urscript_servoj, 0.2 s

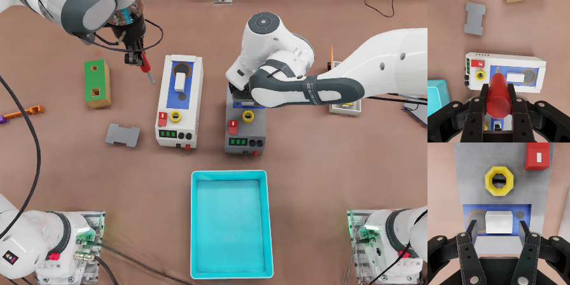R joints 25 22 23 -110 -11 130 -123, 428 -80 153, 0 0 -100, 4 100 0, 57. L joints -37 -8 2 -113 3 106 -126, 428 224 381, 4 3 -100, 100 -1 4, 27. Camera -38 27 1054, 32 1 -95, -1 -100 -1
servoj([0.4318, 0.3836, 0.3933, -1.9273, -0.1866, 2.2726, -2.1541]) # right
rq_move(88) # right
servoj([-0.6537, -0.1404, 0.0353, -1.9740, 0.0468, 1.8443, -2.1994]) # left
rq_move(177) # left

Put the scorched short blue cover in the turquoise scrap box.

servoj([0.4364, 0.4083, 0.3857, -1.9336, -0.2005, 2.3033, -2.1426]) # right
rq_move(86) # right
rq_move(255) # left
